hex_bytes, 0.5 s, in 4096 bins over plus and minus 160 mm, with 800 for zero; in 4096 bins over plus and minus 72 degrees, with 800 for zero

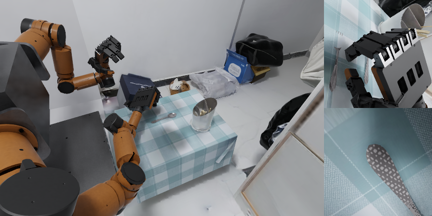R -79 753 798, 26 94 22, -72 34 -60, 25, tips -97 -81 142, -88 -103 146, -63 -119 143, -37 -90 43, -19 -109 35. L -245 488 812, 60 50 -62, 64 -77 1, 84, tips -95 67 155, -127 154 153, -103 174 151, -37 90 43, -19 109 35. Camera 794, 0 70 72, 100 0 0

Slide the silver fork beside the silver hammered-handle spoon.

77882B7ED800800800D6980080080080080080080080080080080080080080080080080080080080080071C800800800800800800800800800800800800800800800
